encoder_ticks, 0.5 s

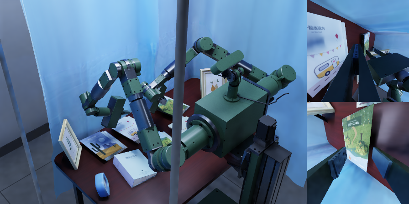R joints -147 -122 151 -69 -56 -99 70, 465 -60 93, 15 -59 -79, -18 77 -61, 51. L joints -42 102 -87 99 -87 62 50, 516 137 119, 12 -82 -56, 8 -55 83, 0. Camera -753 1144 1496, 57 -53 -63, -68 -73 0
376,666,3769,1266,1409,926,2840,51,1570,3207,1054,3171,1056,2757,2620,0

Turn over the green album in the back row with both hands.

243,669,3745,1304,1289,869,2851,46,1570,3206,1053,3171,1057,2756,2619,0
